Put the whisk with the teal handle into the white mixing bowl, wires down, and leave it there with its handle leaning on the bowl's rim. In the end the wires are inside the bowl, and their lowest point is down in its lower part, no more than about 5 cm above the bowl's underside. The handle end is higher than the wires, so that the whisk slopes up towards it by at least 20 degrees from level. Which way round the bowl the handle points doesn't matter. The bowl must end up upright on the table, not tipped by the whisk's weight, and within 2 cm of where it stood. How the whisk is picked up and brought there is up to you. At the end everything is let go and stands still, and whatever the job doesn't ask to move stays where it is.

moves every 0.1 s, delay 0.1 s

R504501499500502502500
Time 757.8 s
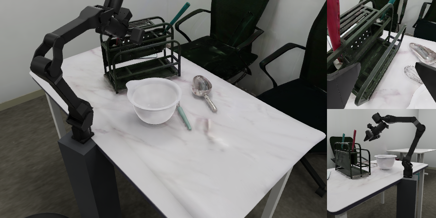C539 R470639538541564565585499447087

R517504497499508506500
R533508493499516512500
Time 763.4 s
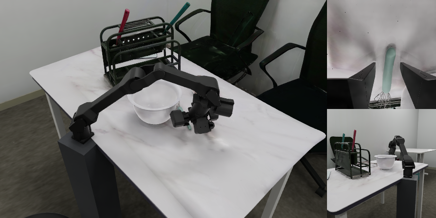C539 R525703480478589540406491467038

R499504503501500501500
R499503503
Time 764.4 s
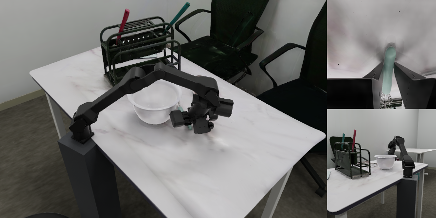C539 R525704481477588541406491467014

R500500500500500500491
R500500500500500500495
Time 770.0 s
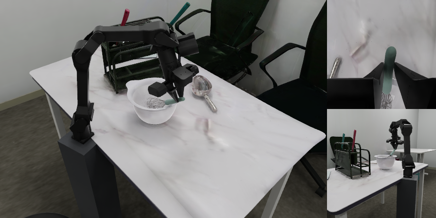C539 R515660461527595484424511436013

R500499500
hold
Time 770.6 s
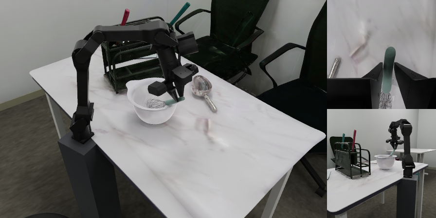C539 R515660461527595484424510436027

hold
hold
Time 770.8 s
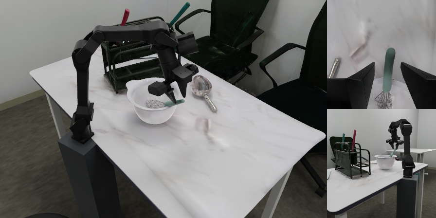C539 R515660461527595484424510436038

hold
hold
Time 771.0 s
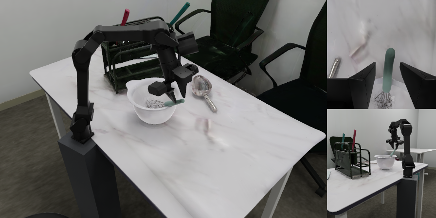C539 R515660461527595484424510436038

hold
R498496500
R498490501500500499500
R496484502500500498500
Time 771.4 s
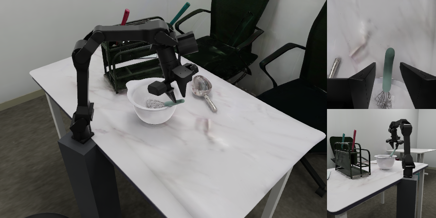C539 R514659461527595484424511436038

R494478502500500497500
R491470503500500497500
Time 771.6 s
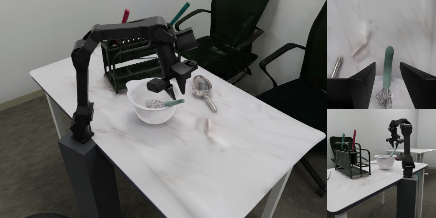C539 R513654461529594484424512436038

R490464504500499496500
R492469504500499497500
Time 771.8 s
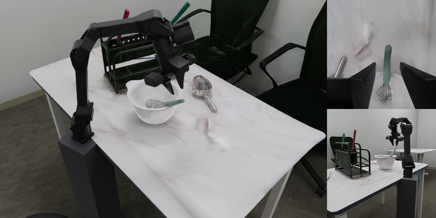C539 R512649462531594484424514436038

R494476503500500498500
R497489501
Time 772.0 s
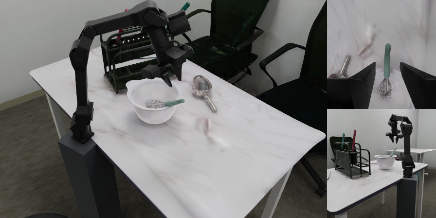C539 R511643463533593484425515435038

R499497500
hold
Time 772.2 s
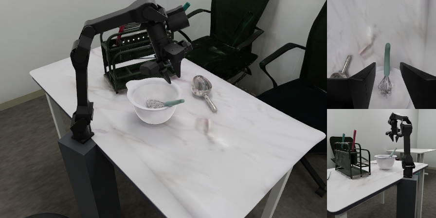C539 R510641463533593484425516436038

hold
hold
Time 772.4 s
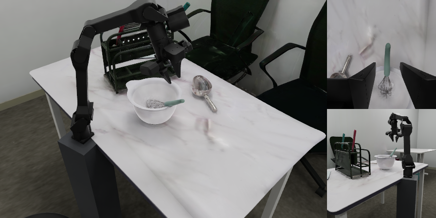C539 R510641463533593484425516436038

hold
hold
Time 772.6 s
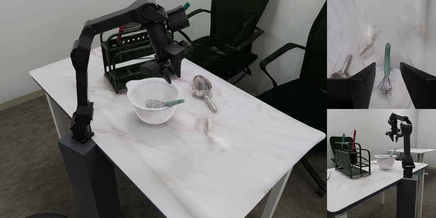C539 R510641463533593484425516436038

hold
hold
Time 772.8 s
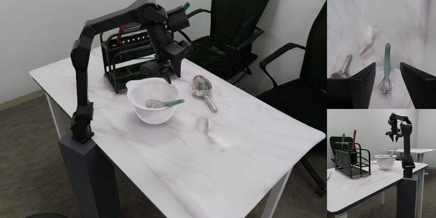C539 R510641463533593484425515436038

hold
hold
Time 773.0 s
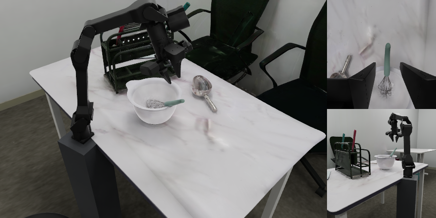C539 R510641463533593484425515436038

hold
hold
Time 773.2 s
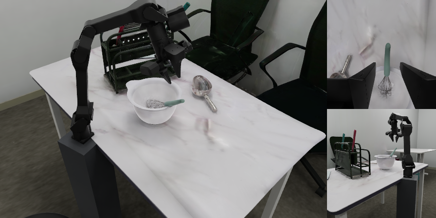C539 R510641463533593484425515436038

hold
hold
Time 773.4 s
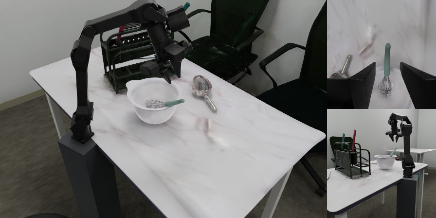C539 R510641463533593484425515436038

done
